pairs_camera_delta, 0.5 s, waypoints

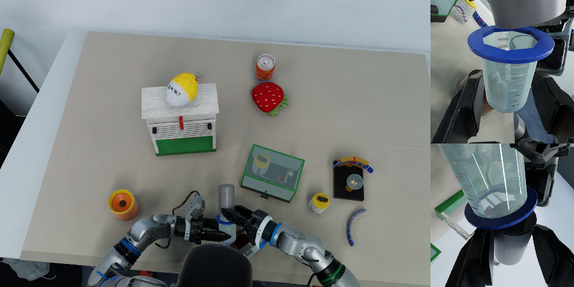R 35 165 938, -82 -37 43, -50 13 -86, 39. L 28 226 971, 99 11 7, 3 36 -93, 44. Camera 1058, 1 -44 -90

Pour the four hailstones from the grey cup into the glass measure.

R: position x=-1 y=-33 z=-1 rotation rx=-29.3 ry=-0.1 rz=-0.4 grip=-10 | L: position x=-17 y=-9 z=+1 rotation rx=+0.2 ry=-0.4 rz=-0.1 grip=-11
